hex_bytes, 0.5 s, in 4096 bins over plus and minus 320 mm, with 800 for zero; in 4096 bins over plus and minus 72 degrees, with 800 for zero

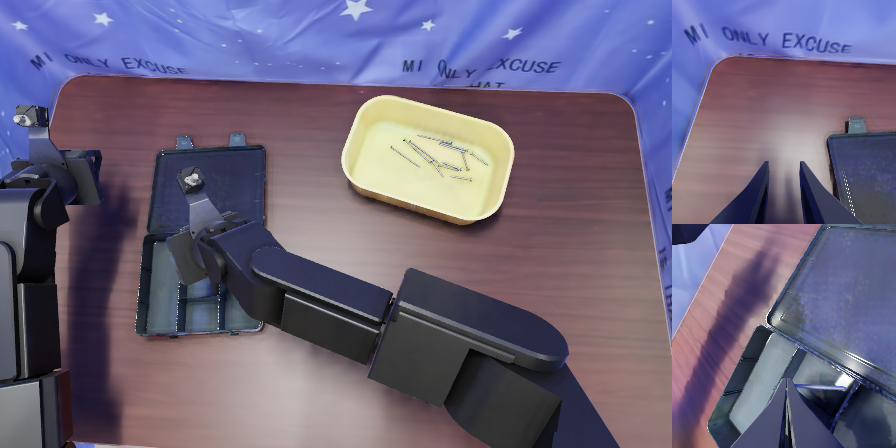R -234 648 188, -62 73 28, 74 44 50, 0. L -390 622 315, -1 66 75, 100 1 0, 23. Camera 723, -3 95 31, 100 4 0

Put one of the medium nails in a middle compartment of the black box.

7F17E281F8047FF800FFF800800800800800800C45
